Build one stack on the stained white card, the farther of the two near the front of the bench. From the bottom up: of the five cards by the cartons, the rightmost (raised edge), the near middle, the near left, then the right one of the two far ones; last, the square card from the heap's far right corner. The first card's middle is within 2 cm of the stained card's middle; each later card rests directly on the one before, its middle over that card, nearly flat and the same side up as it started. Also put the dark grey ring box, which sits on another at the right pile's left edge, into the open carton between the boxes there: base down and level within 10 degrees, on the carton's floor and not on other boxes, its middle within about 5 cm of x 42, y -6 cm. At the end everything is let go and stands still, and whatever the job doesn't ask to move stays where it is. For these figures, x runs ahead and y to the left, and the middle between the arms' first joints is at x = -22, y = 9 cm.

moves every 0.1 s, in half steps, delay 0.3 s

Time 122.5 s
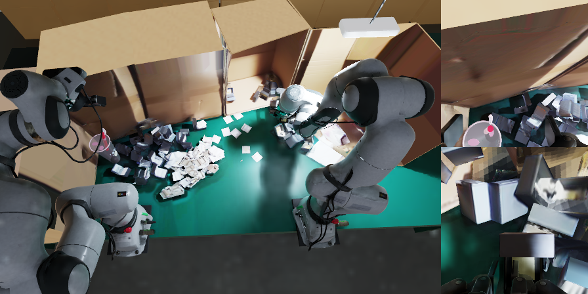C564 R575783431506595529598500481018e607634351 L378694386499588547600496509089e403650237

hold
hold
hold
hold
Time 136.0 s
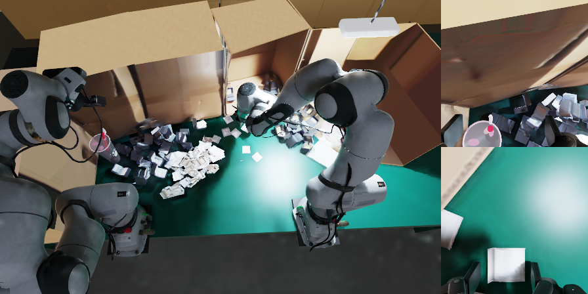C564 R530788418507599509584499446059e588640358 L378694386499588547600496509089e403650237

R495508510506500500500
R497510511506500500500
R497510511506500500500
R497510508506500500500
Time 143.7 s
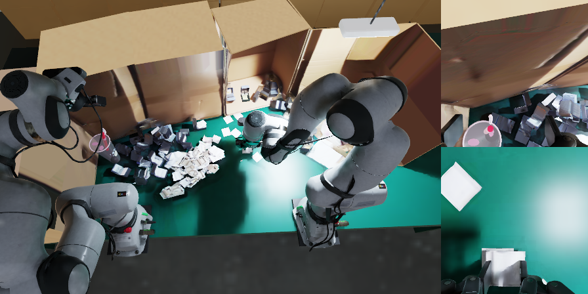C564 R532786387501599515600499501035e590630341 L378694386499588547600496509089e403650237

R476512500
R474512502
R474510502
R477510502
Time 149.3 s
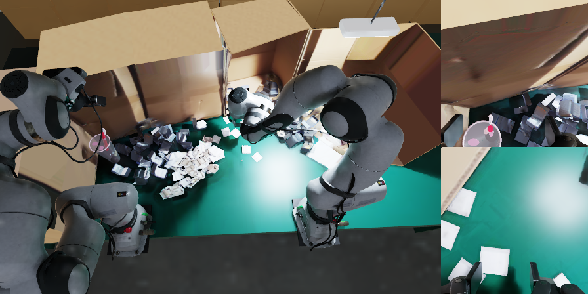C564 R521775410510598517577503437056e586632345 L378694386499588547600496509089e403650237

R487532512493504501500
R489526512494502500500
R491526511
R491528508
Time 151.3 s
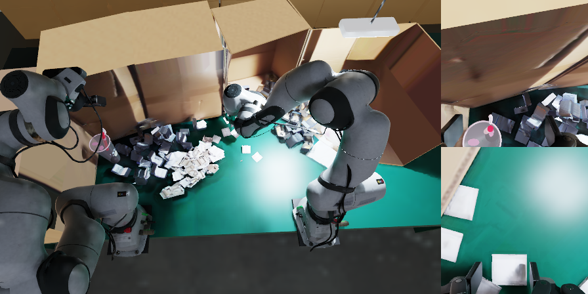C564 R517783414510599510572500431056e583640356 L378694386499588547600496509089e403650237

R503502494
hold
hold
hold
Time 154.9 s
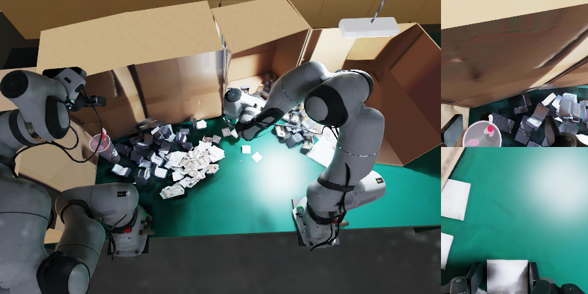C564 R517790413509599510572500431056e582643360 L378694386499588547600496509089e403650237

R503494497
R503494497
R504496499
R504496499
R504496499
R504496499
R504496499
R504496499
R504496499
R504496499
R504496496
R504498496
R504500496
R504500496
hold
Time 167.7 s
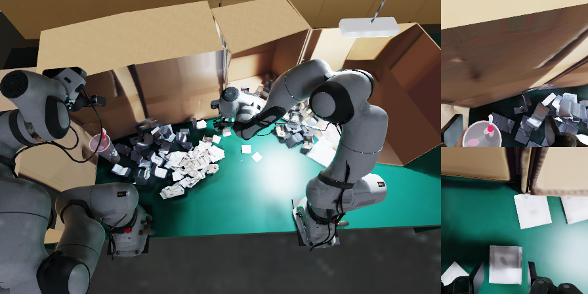C564 R504785413497599514595499531052e585644362 L378694386499588547600496509089e403650237

R493516501498504504500
R490516501500504506500
R490516501500504506500
R490516501500506506500
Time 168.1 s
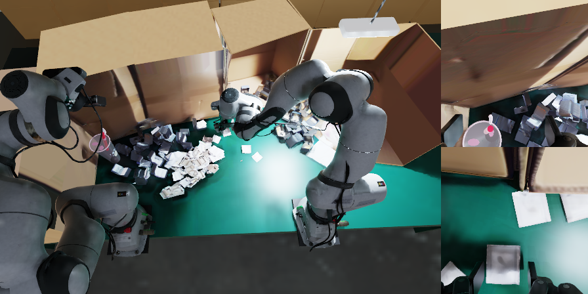C564 R505786413497599513595498532052e585645363 L378694386499588547600496509089e403650237

R489518499500506506500
R489518499500506506500
R489518499498504504500
R489516499498504504500
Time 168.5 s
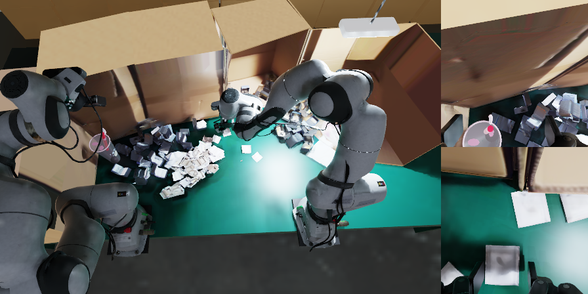C564 R505787413497599514595498532052e584645363 L378694386499588547600496509089e403650237

R490514501498504504500
R491512502498504504500
R491512502498504504500
R491512502500504506500
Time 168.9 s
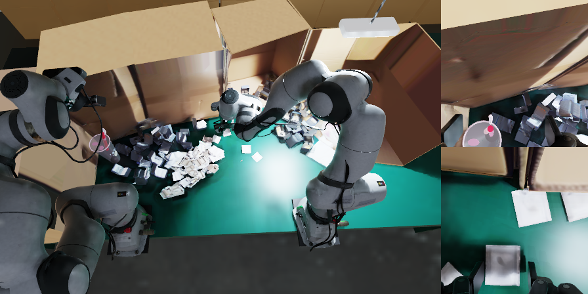C564 R505788413498599514595498531052e584645363 L378694386499588547600496509089e403650237

R493510501
R494506500
hold
R499496501
R500494500
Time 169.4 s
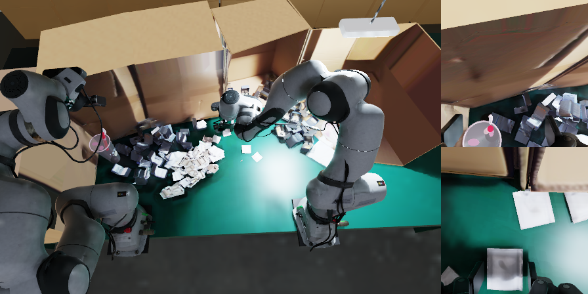C564 R504789413496599514595500530052e584646365 L378694386499588547600496509089e403650237

R501496499
R501496499
R504496499
R504496499
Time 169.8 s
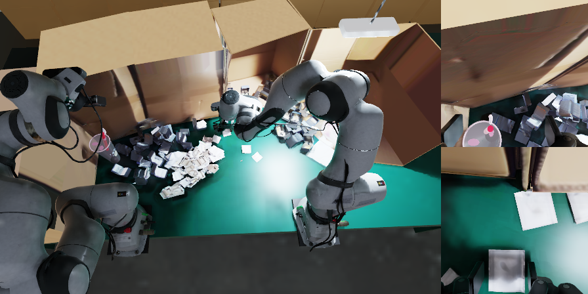C564 R503789413495599514596501529052e584647365 L378694386499588547600496509089e403650237

R504496499
R504496499
R504496499
R504496499
R504496499
R504496499
R504496499
R504496499
R504496499
R504496499
R503498497
R503498497
R504500496
R503500497
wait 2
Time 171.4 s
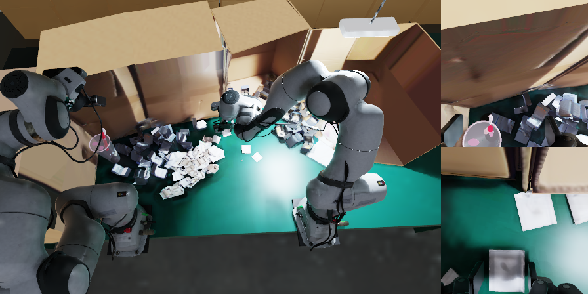C564 R503789413495599514596500530052e584646365 L378694386499588547600496509089e403650237

hold
hold
R500502500499500499470
R500504500499500499470
R501492499499500499471
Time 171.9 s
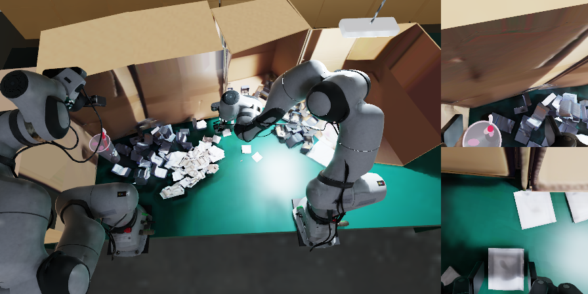C564 R504789413495599514596500530052e584646364 L378694386499588547600496509089e403650237

R503480497499500499487
R515456484499506499487
R530436470499510499487
R552440450499518499490
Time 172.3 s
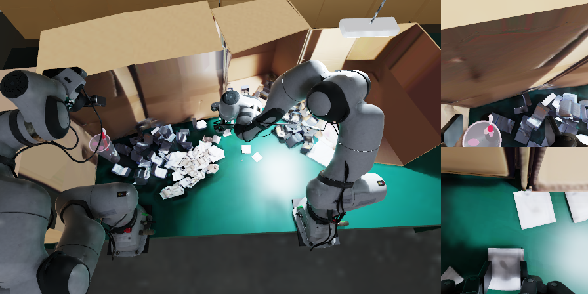C564 R504789413495599514596500530035e584646364 L378694386499588547600496509089e403650237

R570450434497522497490
R580464425497526497490
R558478439499520499490
R555486442500520500490
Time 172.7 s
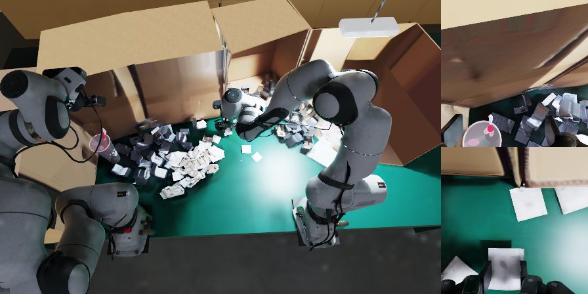C564 R506782410495599514597501525035e587641359 L378694386499588547600496509089e403650237

R554490440499522501490
R556492436498524504490
R544490450498520504490
R542492457500516503490
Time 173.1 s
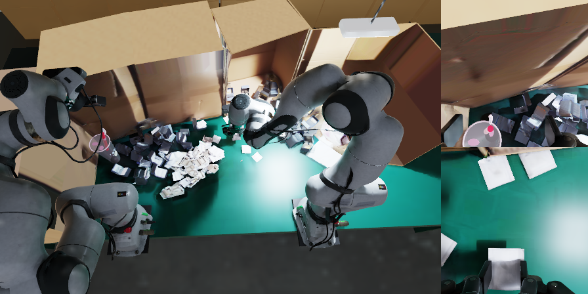C564 R517780401499599515599499516035e589634349 L378694386499588547600496509089e403650237

R534494463501514501490
R527496467503512503490
R521496473501512504490
R514494482501508504490
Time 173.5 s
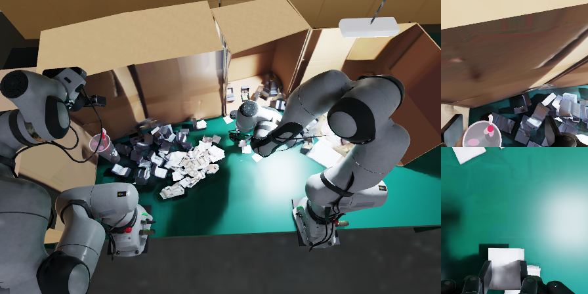C564 R525781393500599514600499507035e590630342 L378694386499588547600496509089e403650237

R506498492501506504490
R499502499501504504490
R493506501
R493508504
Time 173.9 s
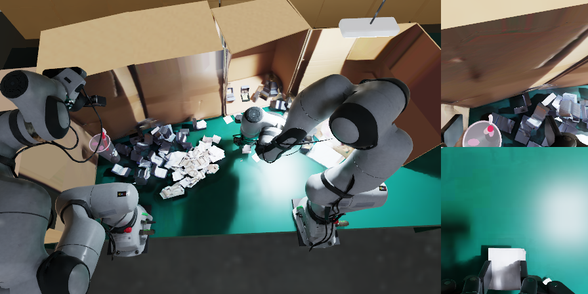C564 R530782388501599514600499503035e590629338 L378694386499588547600496509089e403650237

R488510505
R484510503
R479512503
R477512502
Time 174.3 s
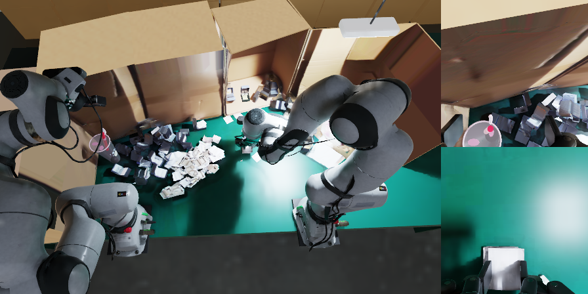C564 R532783387501599514600499502035e590628338 L378694386499588547600496509089e403650237

R477514502
R474514502
R474514502
R473514500496500504490
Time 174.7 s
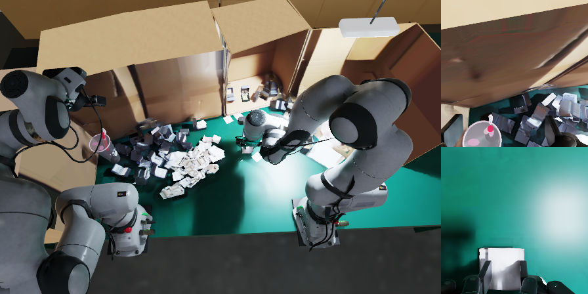C564 R532783387502599516600498501035e590629338 L378694386499588547600496509089e403650237

R473514500496500504490
R474512502496500504490
R474512502496498504490
R476510506
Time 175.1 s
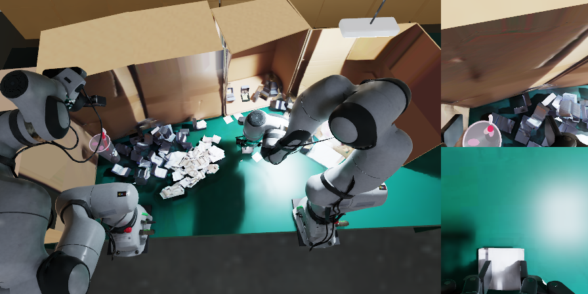C564 R532784387502599516600498501035e590629338 L378694386499588547600496509089e403650237

R480508507
R485506508
R493502504
hold
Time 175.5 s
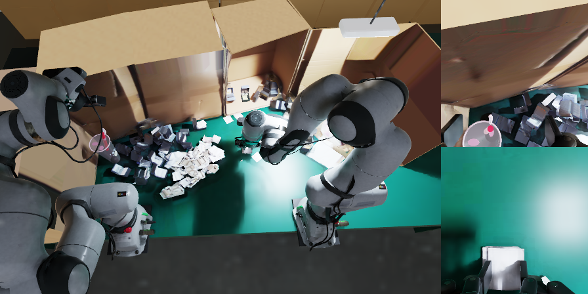C564 R531785387501599515600499501035e590629340 L378694386499588547600496509089e403650237

R503496500
R503494500
R503494500
R503494500
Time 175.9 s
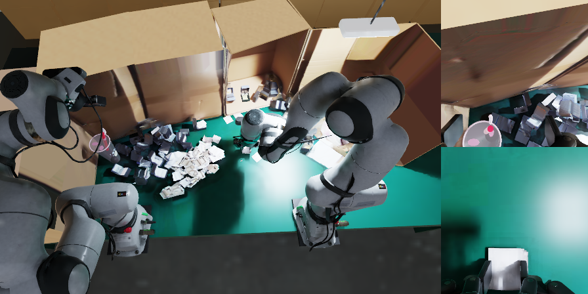C564 R529786388499599513600500501035e590631343 L378694386499588547600496509089e403650237

R504494502
R504494502503500500517
R504494502503500500517
R504494502503500500517
R506494500503500500508
R506494500
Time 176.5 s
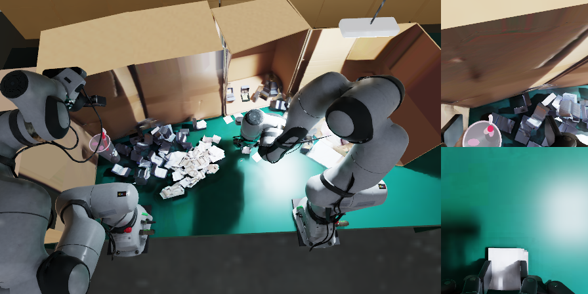C564 R529786388499599513600500502040e590631343 L378694386499588547600496509089e403650237

R506496500
R507496499
R506498497
R506500495
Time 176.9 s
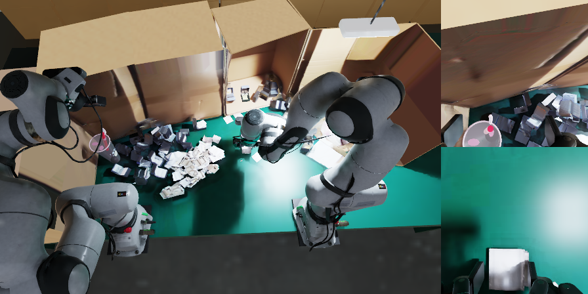C564 R529786388499599514600501502052e590631343 L378694386499588547600496509089e403650237

R504500496
hold
R500488503
R498474507
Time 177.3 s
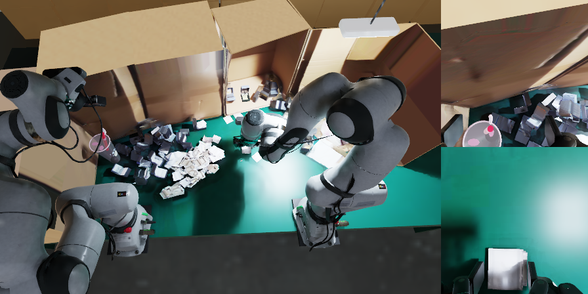C564 R529785388499599515600500502052e590630342 L378694386499588547600496509089e403650237

R493468536507490502500
R490464563514478504500
R487472598522466507500
R480482626529456509500
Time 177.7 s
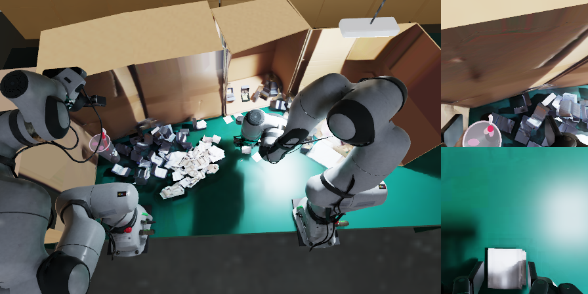C564 R529784388499599515600501502052e590630340 L378694386499588547600496509089e403650237

R474494645531450510500
R466506650529450511500
R454520649528448513500
R449530643526452511500
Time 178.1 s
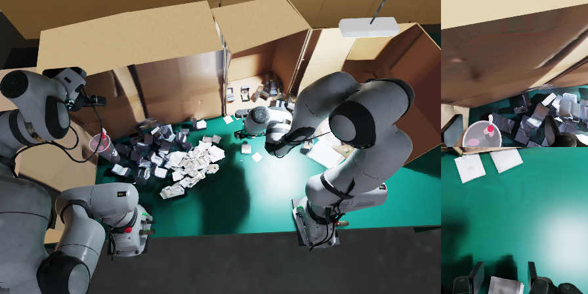C564 R529777401492595529598502520052e591629339 L378694386499588547600496509089e403650237

R455538614517464509500
R455548608512470508500
R455552605511474506500
R462558589507482507500
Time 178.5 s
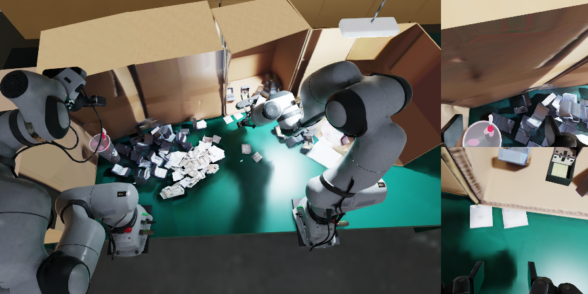C564 R527773420479588542590500544052e592633348 L378694386499588547600496509089e403650237

R465560572501490507500
R471554551498496507500
R474544534497500506500
R476532524
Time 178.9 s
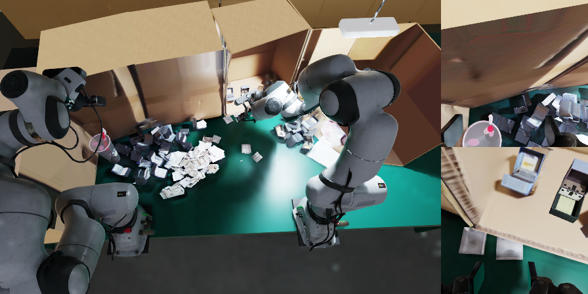C564 R524776431473585545583497555052e593639358 L378694386499588547600496509089e403650237

R481524520
R483520520
R486522521
R489524518
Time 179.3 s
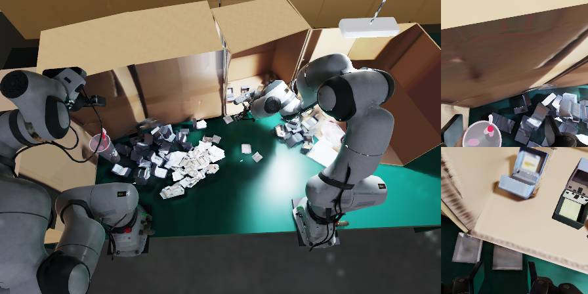C564 R523780434471585544583499556052e593643363 L378694386499588547600496509089e403650237

R492526512
R496522504
R497514500
R499504499
